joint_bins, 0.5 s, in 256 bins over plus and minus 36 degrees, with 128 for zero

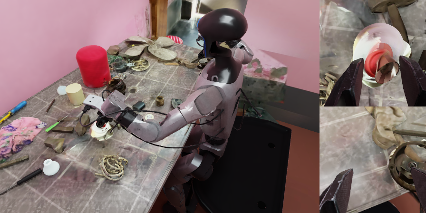R joints 18 -58 -55 -18 39 88 29, 172 -415 131, 52 -18 -83, -25 -97 6, 63. L joints -55 51 -4 20 -107 82 63, 369 237 122, 53 3 -85, 13 -99 5, 36. Camera -98 658 769, 32 -65 -69, -89 -45 0

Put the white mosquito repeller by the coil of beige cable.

128 128 128 128 128 128 128 200 132 126 137 130 126 131 140 0
